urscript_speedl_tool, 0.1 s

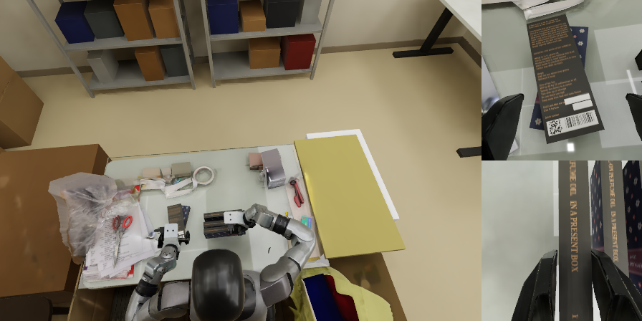R -51 1032 335, -56 82 -8, -9 4 100, 23. L -270 1027 322, -5 64 76, 100 8 -1, 80. Camera 1124, -1 84 54, 100 2 0

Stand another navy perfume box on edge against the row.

speedl(in_tool([-0.011, 0.008, 0.011, -0.08, -0.01, -0.03]), a=5) # right
rq_move(220) # right
speedl(in_tool([-0.001, -0.002, 0.007, 0.17, -0.06, -0.37]), a=5) # left
rq_move(0) # left
